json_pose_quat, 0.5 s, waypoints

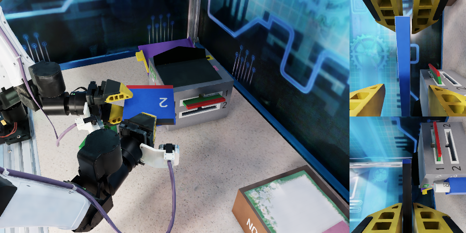R 323 -56 201, 75 66 0, 0 1 -100, 8. L 294 23 201, 93 -36 0, 0 1 -100, 45. Camera 160 -514 658, 32 67 -67, 91 -41 3
{"right": {"position": [0.323, -0.056, 0.201], "rotation": [0.645, -0.642, 0.294, -0.292], "gripper": 0.008}, "left": {"position": [0.294, 0.023, 0.201], "rotation": [0.401, -0.398, 0.585, -0.582], "gripper": 0.045}}

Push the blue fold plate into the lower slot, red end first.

{"right": {"gripper": 0.000}, "left": {"position": [0.291, 0.024, 0.203], "rotation": [0.401, -0.398, 0.582, -0.585], "gripper": 0.047}}
